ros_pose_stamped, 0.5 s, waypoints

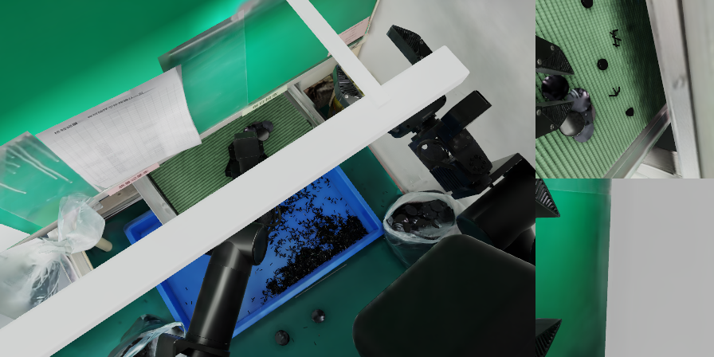R 438 -223 609, 99 6 14, 5 -100 5, 103. L 542 -65 194, 72 -33 -61, -42 -91 0, 31. Camera 172 120 1214, 25 -17 -95, -56 -83 0
right_pose: {position: {x: 0.4378, y: -0.2232, z: 0.6095}, orientation: {x: -0.657, y: -0.035, z: -0.754, w: 0.002}}
right_gripper: {position: 0.1030}
left_pose: {position: {x: 0.5424, y: -0.0647, z: 0.1940}, orientation: {x: 0.877, y: -0.194, z: 0.429, w: 0.094}}
left_gripper: {position: 0.0307}

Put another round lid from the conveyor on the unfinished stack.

right_pose: {position: {x: 0.4370, y: -0.2232, z: 0.6102}, orientation: {x: -0.656, y: -0.034, z: -0.754, w: 0.002}}
left_pose: {position: {x: 0.5280, y: -0.0626, z: 0.2229}, orientation: {x: 0.877, y: -0.194, z: 0.430, w: 0.096}}
left_gripper: {position: 0.0251}
